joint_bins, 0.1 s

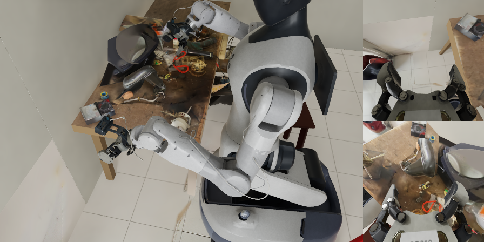R joints -101 -30 119 -111 -19 -39 66, 435 -369 228, 63 44 -64, 68 -71 17, 120. L joints 78 -75 -84 -105 71 1 -60, 561 248 164, 81 -12 -57, -15 -99 -1, 126. Camera 180 873 1008, 10 -68 -72, -99 -15 0

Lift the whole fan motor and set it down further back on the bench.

130 132 122 126 127 120 126 241 128 128 128 128 128 128 128 255
